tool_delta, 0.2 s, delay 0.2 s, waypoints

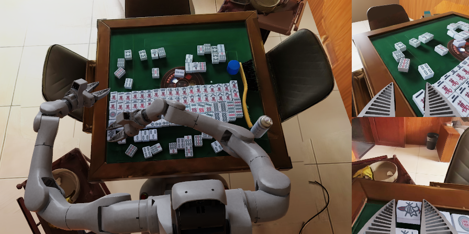R -320 1216 406, -78 61 -14, -19 -1 98, 49. L -373 1177 639, 39 62 68, 86 1 -50, 59. Camera 1284, -1 93 38, 100 1 0

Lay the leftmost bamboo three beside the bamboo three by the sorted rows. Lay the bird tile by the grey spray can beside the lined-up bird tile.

R489499506500500501488 L500500500499500500501
